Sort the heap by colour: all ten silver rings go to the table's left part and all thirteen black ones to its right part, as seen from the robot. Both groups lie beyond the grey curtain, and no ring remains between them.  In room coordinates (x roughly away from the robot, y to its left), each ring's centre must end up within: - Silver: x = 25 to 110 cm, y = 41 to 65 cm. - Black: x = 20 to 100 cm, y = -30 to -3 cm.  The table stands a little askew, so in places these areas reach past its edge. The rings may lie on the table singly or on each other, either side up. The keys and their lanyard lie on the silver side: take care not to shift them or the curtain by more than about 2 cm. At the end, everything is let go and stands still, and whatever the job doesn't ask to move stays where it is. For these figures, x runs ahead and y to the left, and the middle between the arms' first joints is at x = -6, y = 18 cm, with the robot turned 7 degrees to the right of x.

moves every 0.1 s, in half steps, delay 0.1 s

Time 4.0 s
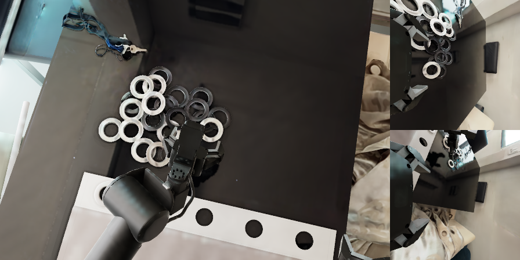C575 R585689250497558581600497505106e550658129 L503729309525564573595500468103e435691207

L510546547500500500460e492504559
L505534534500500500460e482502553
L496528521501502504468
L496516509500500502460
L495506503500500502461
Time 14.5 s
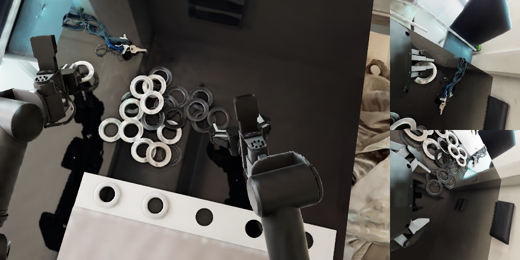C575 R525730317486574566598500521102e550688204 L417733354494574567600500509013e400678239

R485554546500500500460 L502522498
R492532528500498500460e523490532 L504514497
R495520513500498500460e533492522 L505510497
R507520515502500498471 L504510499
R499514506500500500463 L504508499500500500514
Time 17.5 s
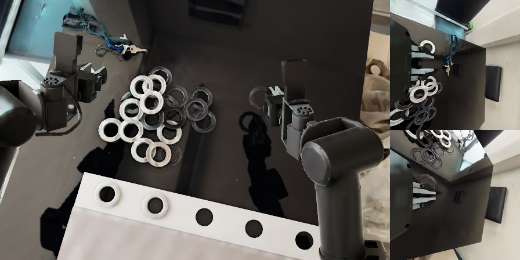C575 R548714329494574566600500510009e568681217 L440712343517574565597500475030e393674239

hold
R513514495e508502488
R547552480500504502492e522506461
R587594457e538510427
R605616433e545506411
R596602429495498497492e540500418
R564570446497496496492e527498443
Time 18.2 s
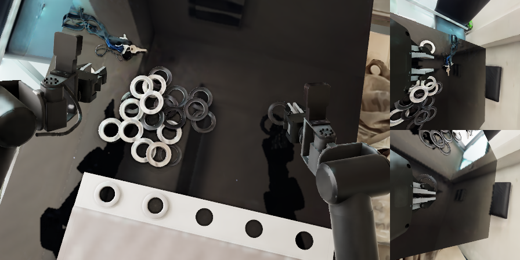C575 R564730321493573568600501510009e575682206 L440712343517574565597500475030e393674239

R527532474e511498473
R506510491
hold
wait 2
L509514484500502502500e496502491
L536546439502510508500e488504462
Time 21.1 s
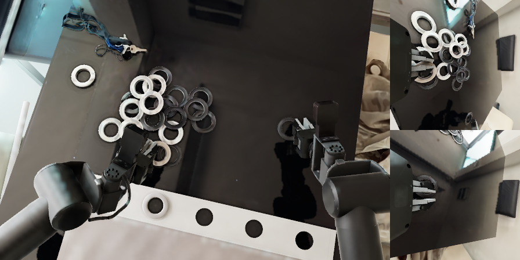C575 R570739316493574567599499510017e577682199 L472737301531574560588501453013e391676219

R498494498 L503498495
R498484500 L500496492
R500478502 L501480494
R503476504 L500464498
R480452504502490500512 L475440509500492500490
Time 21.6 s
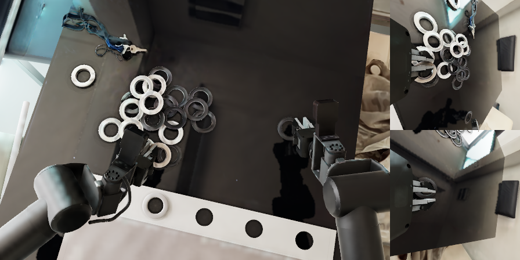C575 R569736316493575566599500511017e578682200 L472735300531574559589500454013e390676218

R458426505502482500512 L452424516500482502490
R431418510502472500508 L426420528502472502490
R413426512502466500500 L414428530502468500490
R407430513502464500500 L406432532502464500490
R406430511502464500500 L406434532502464500490
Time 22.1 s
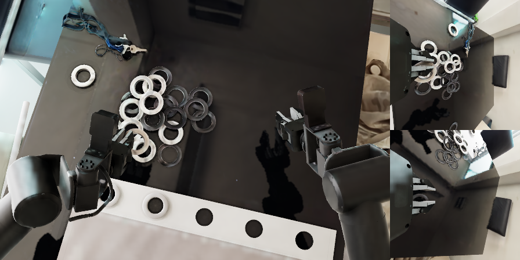C575 R554720317479575563595500532029e582679205 L457717305518575564596500474013e387674215

R447456509502480500500 L447460519502480500490
R487484505502494500500 L483486508502494502490
hold
hold
hold
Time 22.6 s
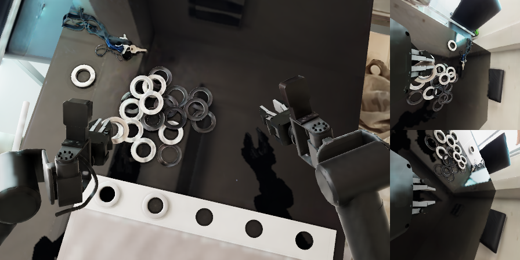C575 R545713319471574561590500543029e583676211 L447710308509574566599500486013e387673213

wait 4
L482512512500494498490e503502493
L430542539500478498490e510506480
L365580559500462498490e517510466
L326602548498456500490e522512457
L324600520496460503490e520510459
L376570501498474502490e514504470
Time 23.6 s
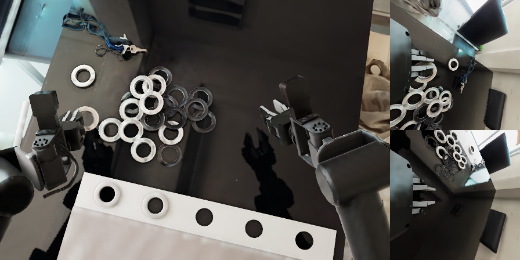C575 R545713318471574561590500543029e583676211 L421726318494574567599499510013e390675207

L444532495498488500490e505500487
L487508499
hold
hold
hold
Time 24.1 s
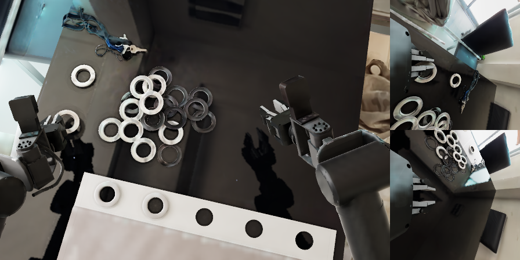C575 R545713318471574561590500543029e582677210 L410732318488574566598500519013e391676204

R469520488498498498500e483510497
R393566455495494497500e445536481
R300598413495488497500e399558458
R247588381496486503500e375562438
R259546380500488508500e381546437
R338512417502492508500e417524454
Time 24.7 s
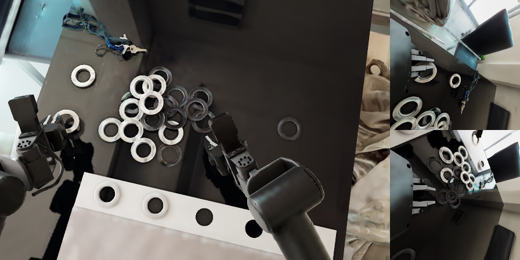C575 R506729301470576558588498548029e565686203 L409732318488574566598500519013e391676204

R431498463e463508479
R487496495
R501496504
R501496504
R501498504
R501498504
hold
R492520520502500500495 L500508500
R481542537500500500495 L500518500
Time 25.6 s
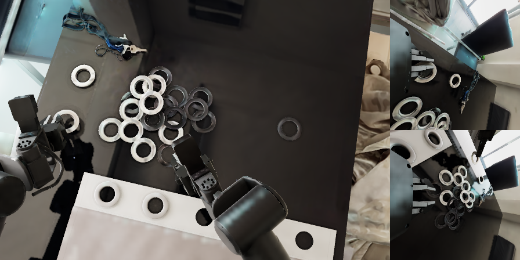C575 R491731295466574558586500550029e555689198 L409733318487574566598500519013e392676204

R476554540 L502522500
R481540528 L504516499
R491530514e509494525 L502512500
R495516505500500500475e514496518 L502506500500500500514
R505506503502500498475 L502502500500500500509
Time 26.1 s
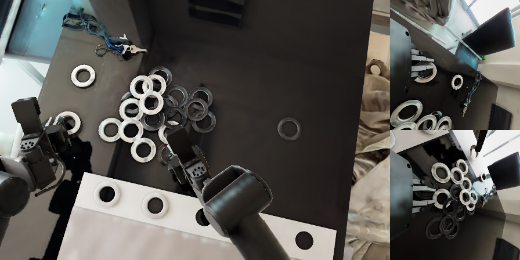C575 R487740302466574558586501550019e553688205 L409736318487574566598500519014e392676204

R502504498500498498487 L502500500502502500506
R501504496498498498492
R502504498498500500492
R502504498500500500492
R500502488 L500492500
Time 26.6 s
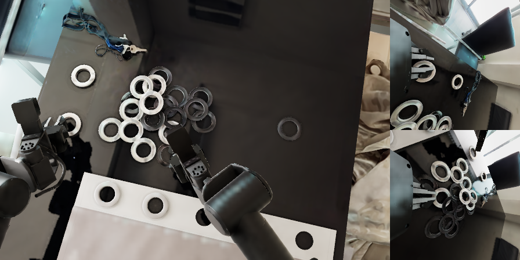C575 R487740302466574558586500550010e554688206 L409737318488574566598499519021e392676204

R499498478 L500484500
R498482482 L498478502
R499468494 L498478502
R519438512500510502492e506498511 L519450504500508502509
R539418522500520502492e502498510 L540424508500518502509
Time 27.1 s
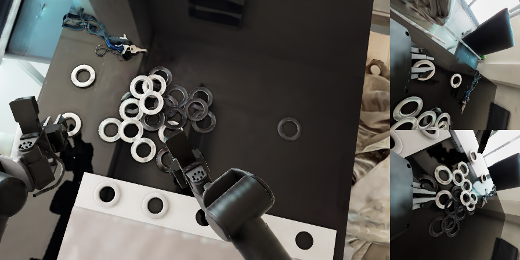C575 R488736298467575557587500550010e554688204 L411733317489575565598499518023e391676205

R569414539504528499492 L567416519504528501506
R582424540502532502492 L584424519502534502500
R586430539502536502492 L593428517502536502500
R588430539502536502492 L592424522504536501500
R548456523501520504492e493498514 L554454515502522502500
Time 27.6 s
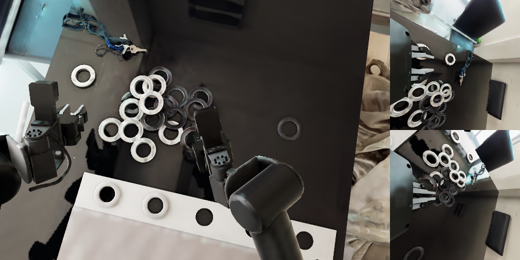C575 R507718307485575565597499525010e550688205 L430715319506575566600499491030e387674213

R514484509501508504492e512498510 L513480512504506501500
R505498505
R501498504
R501496504
R501496504
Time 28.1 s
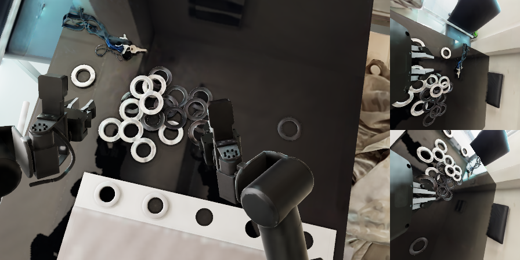C575 R511714309487575565598500519010e550688206 L435711321510574566599500485030e387673218

R500496502
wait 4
R514512499e513500493
R552540493496504503492e540500475
R607576482494510501492e570498453
R650596473494512501492e594490433
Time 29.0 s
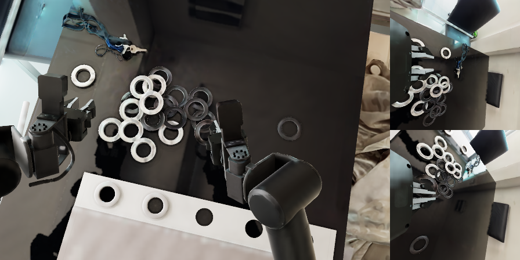C575 R517718309487574566599503517010e555688203 L435711321510574567599500485030e387673218

R677592465496512499492e605478425
R686572461497508495492e605466427
R670548463500504492492e595460435
R639528469502500491492e575460448
R585516476e546472468
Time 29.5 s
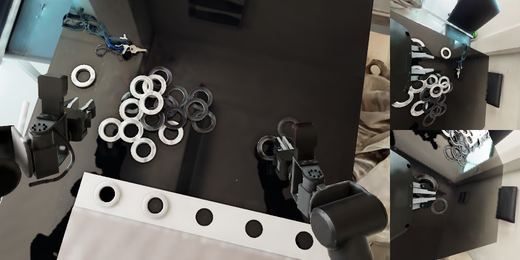C575 R558734302491574566599502511010e579682187 L435711321510574567599500485030e387673218

R536508486e518488486
R507504494
R502504498
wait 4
L506508501e504504501
L520528506500496498500e521516502
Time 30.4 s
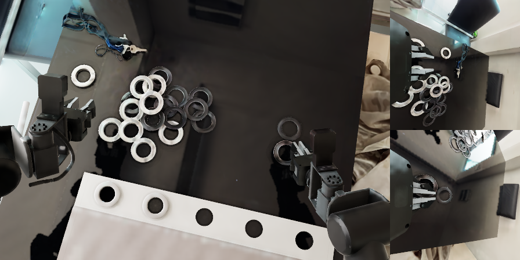C575 R566736300492575566599500511010e584679184 L435711321510574567599500485030e388674218

L545554509499492496500e543534501
L577572507501492496500e566546501
L607576504505494497500e578550502
L631566500507498496500e586548503
L646548494509504496500e589542506
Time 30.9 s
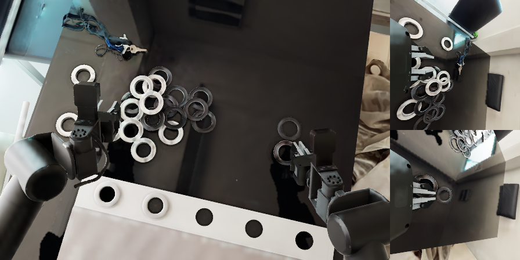C575 R566736300492575566599500511010e584679184 L450725324505570571600501492030e399682219

L645528492511508496500e581532508
L625512492509508496500e567524507
L584504493505506497500e544514505
L538500496e521506502
L512500500
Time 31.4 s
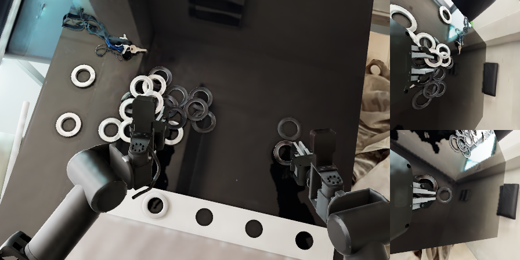C575 R566736300492575566599500511010e584679184 L476730323510564576599501487030e415688220

L508500500
L508500498
L506500499
L506500499
L504500499
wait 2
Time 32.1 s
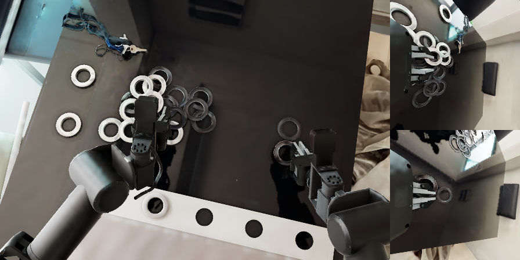C575 R566736300492575566599500511010e584679184 L477730323510564576599500487030e416688220

hold
R500506500 L505516525
R500512500 L509530551
R498512498 L507524552
R498510498 L504518530
R498510500 L503518516
R498508498500500500514 L503512505500500500470e491496514
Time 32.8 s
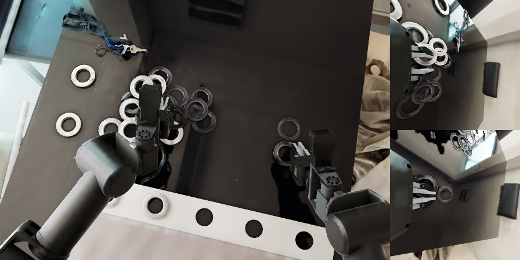C575 R566738300493575566599500511010e584679184 L478735332510564576599500487030e419689226

R496502499500500500509 L501502504500500500470e488496513
R496500501500500502506 L495500503500500502482
R496498501 L492500502500500502488
L494502501500500500488
L494502501500500500488
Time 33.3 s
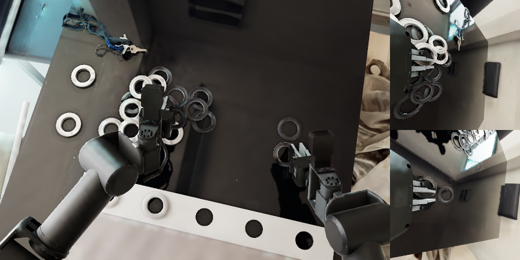C575 R566739299492575566599500512018e584679184 L479736332510564576599500487013e418688228

R498482502 L494484501
R500468502 L496468501
R482440510502490500512 L476440505
R462422516502482498512 L454422505
R440416527504472499508 L422420510
R423424530504466499500 L408428509e428474499
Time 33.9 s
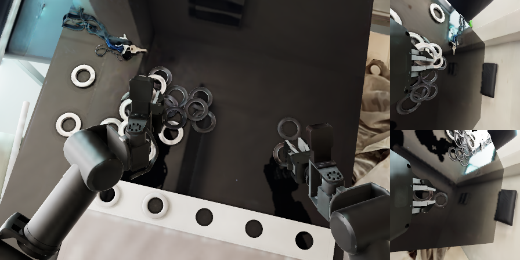C575 R560727301486575565598501520028e586678188 L473724332511565575599499487013e413687228

R417430532502464500500 L398432509e426470497
R415428532502464500500 L400432510
R453454522502480498500 L440458506
R488482509502494500500 L478486504
L501502496
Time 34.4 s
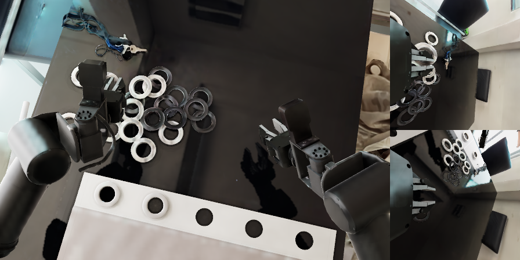C575 R543713307471574560590500544029e589675201 L453710334510564576599500488013e400681228

hold
hold
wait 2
L469528510500490498490e500502488
L395590528499468496490e505508464
L333646520498454500490e511512443
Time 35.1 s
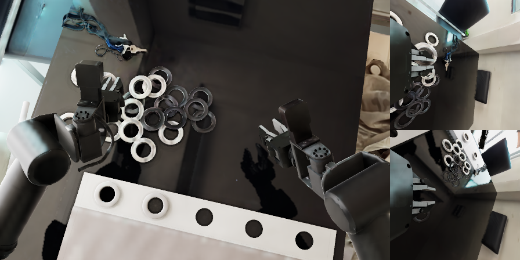C575 R543713306470574560590500544029e589674201 L448714337506563577600499493013e400681226

L358634493496464503490e512510449
L435570483495484503490e507504474
L488518492
hold
hold
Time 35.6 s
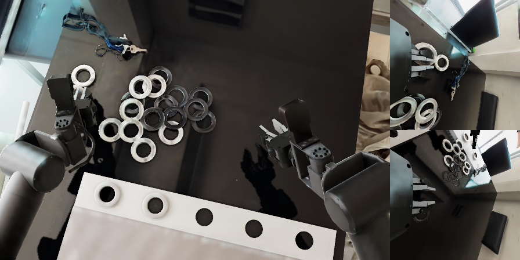C575 R543713306470574560590500544029e589674201 L426733337490564576599501512013e401683218

hold
hold
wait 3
R495502503e496502503
R482506514502504502500e489506508
R465508528507508505500e480512514
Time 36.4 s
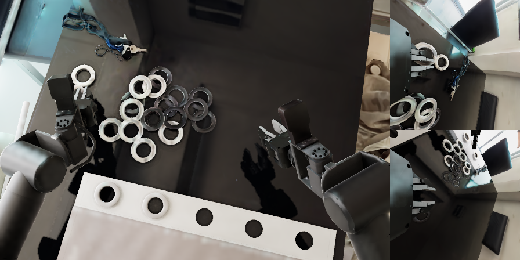C575 R543713307471574560590500543029e588675202 L426733337490564576599500513013e401683218

R446512536507510507500e471516518
R430518539508512509500e462520524
R417520544508516511500e455520528
R410524541506522511500e447520531
R407526536504524509500e442520535
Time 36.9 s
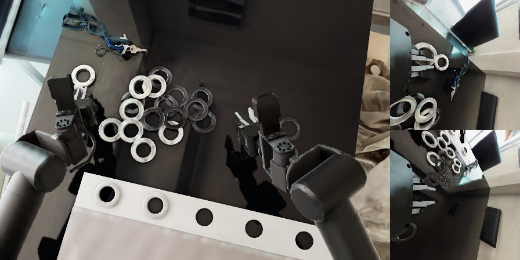C575 R527718317475567570595504530029e580679207 L426733337490564576599500513013e401683218

R406528528502526508500e438518535
R406530519499528506500e436514536
R409532506497530505500e434510536
R417532495492530502500e434506534
R427530484489530498500e436502534
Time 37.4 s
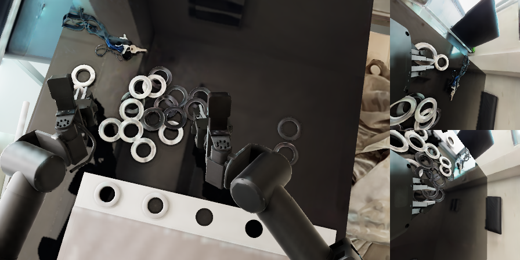C575 R506726322492567574600509502029e564683216 L426733337490564576599500513013e401683218

R439524480491528494500e441498531
R448522474490524492500e446496527
R457518472490522492500e453496522
R466512474493518493500e461496518
R476506481495512495500e472496514
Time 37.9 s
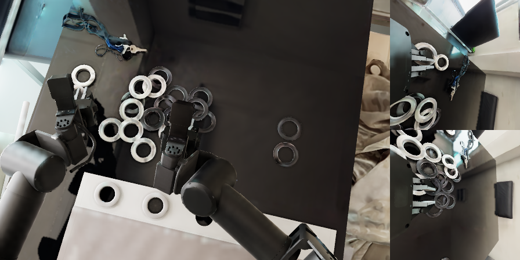C575 R493733315514573567597503477029e550683222 L426733337490564576599500513013e401683218

R488502490497506496500e484496510
R494498499e493498506
R496496503
R498496502
R498496502
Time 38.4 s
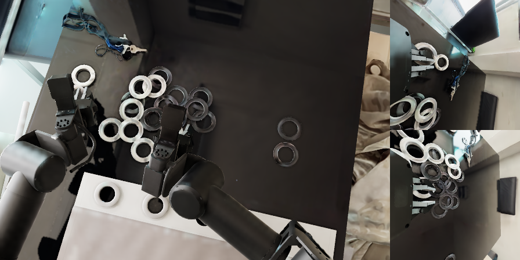C575 R491733313518574564596500473029e547682224 L426733337490564576599500513013e401683218

R498496502
R498496500
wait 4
R510512527 L500512500
R517526552 L500522500
R522522547 L502522500
R514516526 L504514499
R507520515e503488522 L502508500
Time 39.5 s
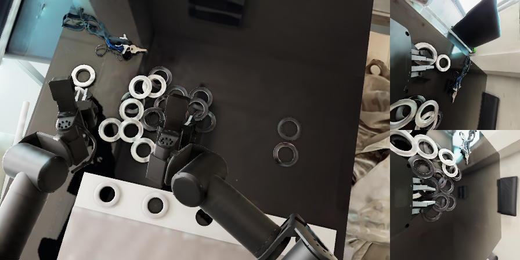C575 R493737320518574564596500473029e546680228 L426737337489564576599501513013e402683218

R506514509500500498471e506490517 L504506499502500498514
R507504507501500496471 L502502500500500498509
R504500501500500498483 L504504497500500500506
R502502500500500500491
R502502500500500500491
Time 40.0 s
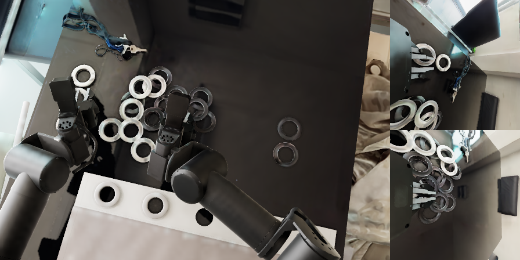C575 R493739321518574564596500472010e546679230 L426737337490564576599500513021e402683218

R502502500500500500491
R510500500 L500494498
R516496501 L500486498
R513482501 L500478502
R504466501 L498476502
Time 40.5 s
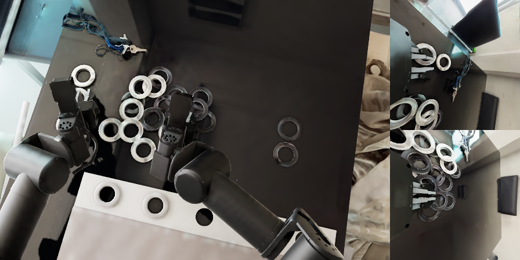C575 R495738321519574564596500473010e549679230 L427736337490564576599500513021e402683218

R520440506500490500491e555482519 L512450500498510500509
R541422510500482500491e588472523 L526424497496518501509
R575416519504484499491 L541412502496526503506
R588424519504488499491 L555420499495532503500
R598430519504494499491 L559422498495534503500
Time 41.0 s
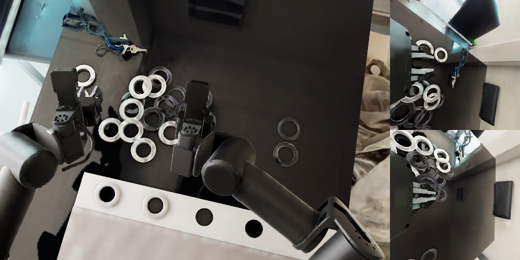C575 R506723322512575565598500483010e564674233 L435723334501569573600500498030e398681221

R595428517 L559422498495534503500
R555456511 L532448506500520502500
R518482509 L502474512504504501500
R496498499 L495496503
L496496503
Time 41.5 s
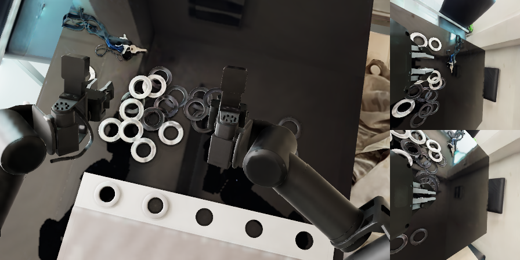C575 R520713325511574566599500484010e577669231 L444712334514571569598500481030e395678229

L496496503
L496496503
L498496502
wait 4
R528516508498506500491e505500495
R602554528498518502491e522502479
R696594537498532502491e544500458
R756612525497538496491e555498448
